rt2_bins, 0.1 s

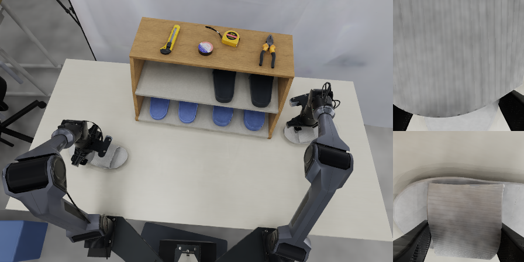R 444 -430 57, 1 -21 -98, 28 -94 21, 60. L 275 414 24, 2 18 -98, -98 20 1, 82. Camera 2 -4 893, 42 1 -91, 8 -100 3

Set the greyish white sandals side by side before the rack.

0 128 128 131 127 126 128 205 128 128 131 128 128 128 146
